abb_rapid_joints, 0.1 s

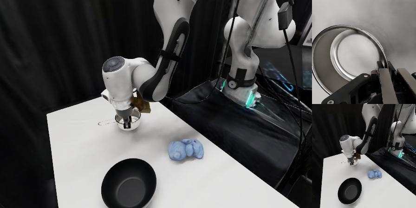R joints 2 35 -15 -117 -12 148 23, 547 -170 48, -10 -23 -97, 37 89 -25, 6. Camera 723 355 533, -44 -70 -56, -83 55 -3
MoveAbsJ [1.5,34.8,-14.8,-116.8,-12.3,147.6,23.4], vmax, fine, tool0;
g_MoveTo 6.5;

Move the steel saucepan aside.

MoveAbsJ [1.6,36.1,-15.1,-116.1,-12.0,147.7,24.5], vmax, fine, tool0;
g_MoveTo 0.4;
